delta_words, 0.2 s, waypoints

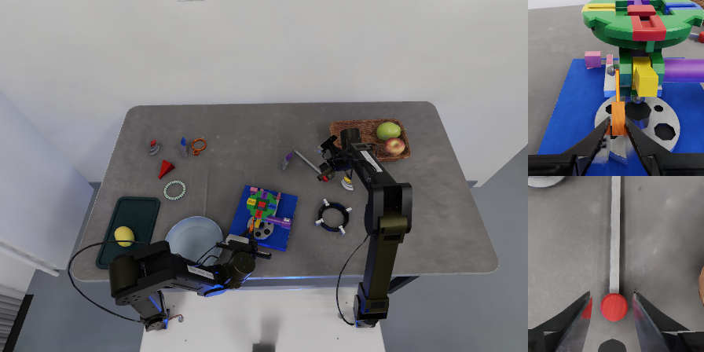R 203 918 606, -29 88 37, 77 -2 64, 32. L -68 911 364, 24 35 91, 97 -1 -25, 9. Camera 986, -2 85 53, 100 3 0

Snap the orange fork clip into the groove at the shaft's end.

R right 0 close 1 L right 2 up 3 away 6 tipaway 0 close 9
